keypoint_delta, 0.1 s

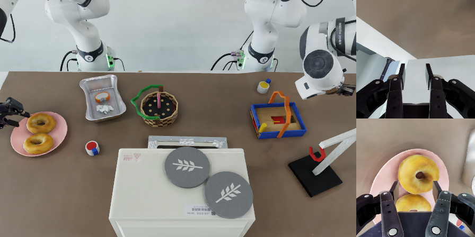R -536 816 586, 44 85 29, 78 -53 33, 54. L 573 710 661, 59 70 39, -73 26 63, 34. Camera 887, 2 80 59, 100 -3 0

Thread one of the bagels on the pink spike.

R497505496492502506501498505 L500500500503499497497501503
